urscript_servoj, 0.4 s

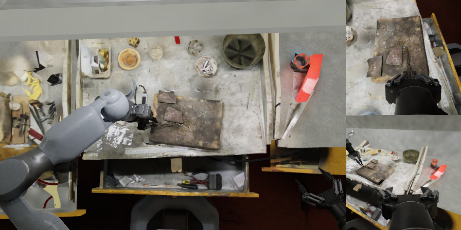R joints -132 49 108 123 51 -35 -55, 295 -434 233, 73 34 -60, 41 -91 -2, 90. L joints 148 45 -99 -88 -40 22 53, 482 92 62, -6 -41 -91, -99 12 1, 11. Camera 307 18 1215, 18 1 -98, 2 -100 0
servoj([-2.3040, 0.8576, 1.8912, 2.1406, 0.8911, -0.6178, -0.9658]) # right
rq_move(0) # right
servoj([2.5899, 0.7935, -1.7220, -1.5383, -0.7022, 0.3824, 0.9297]) # left
rq_move(223) # left

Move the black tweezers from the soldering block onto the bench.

servoj([2.5568, 0.6864, -1.7006, -1.3502, -0.6572, 0.1923, 1.0800]) # left
rq_move(255) # left
